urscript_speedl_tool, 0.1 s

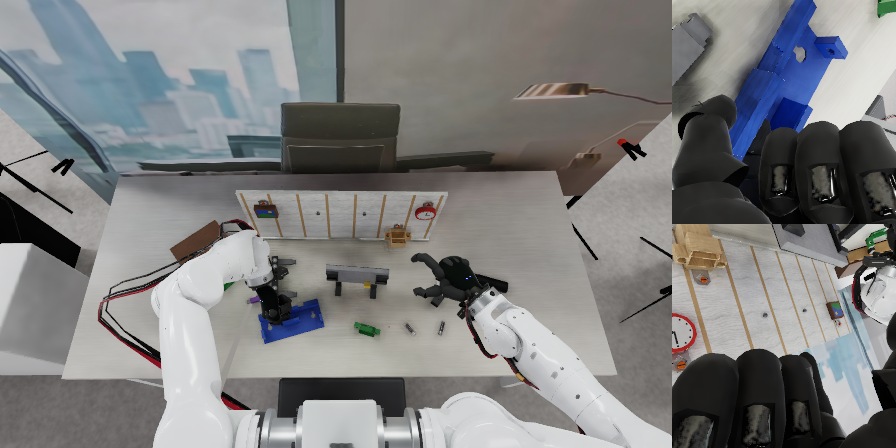R 193 955 340, -86 52 4, 4 15 -99, 59, tips -38 -110 199, -25 -185 201, -19 -118 105, -9 -115 98, 5 -116 88. L -173 1214 319, 31 94 15, 24 8 -97, 20, tips -16 141 198, -11 164 191, -13 122 113, 1 121 103, 13 122 90. Camera 1233, -1 89 45, 100 2 0

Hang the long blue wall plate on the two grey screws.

speedl(in_tool([0.000, 0.000, 0.000, 0.00, 0.00, 0.00]), a=5) # right
rq_move(94) # right
set_thumb([0.000, 0.000, 0.000]) # right
set_index([0.000, 0.000, 0.000]) # right
set_middle([0.000, 0.000, 0.000]) # right
set_ring([0.000, 0.000, 0.000]) # right
set_little([0.000, 0.000, 0.000]) # right
speedl(in_tool([0.000, 0.000, 0.000, -0.08, 0.03, -0.03]), a=5) # left
rq_move(255) # left
set_thumb([0.055, 0.060, -0.035]) # left
set_index([0.031, -0.051, -0.034]) # left
set_middle([0.000, 0.000, 0.000]) # left
set_ring([0.000, 0.000, 0.000]) # left
set_little([0.000, 0.000, 0.000]) # left
